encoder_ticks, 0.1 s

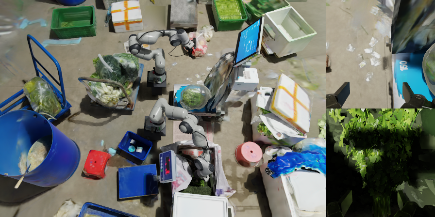R joints -23 63 -31 -90 10 135 -48, 344 -832 192, -38 -11 -92, -1 -99 12, 78. L joints 4 -63 5 -163 3 125 8, 345 359 657, 43 2 -90, -2 -100 -3, 88. Camera 50 -1195 2413, 0 45 -89, 100 2 1
1781,2763,1695,1019,2164,3583,1500,78,2094,1328,2103,192,2082,3469,2141,88

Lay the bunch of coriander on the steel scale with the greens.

1760,2806,1709,1062,2172,3597,1504,79,2094,1328,2103,192,2082,3469,2141,88
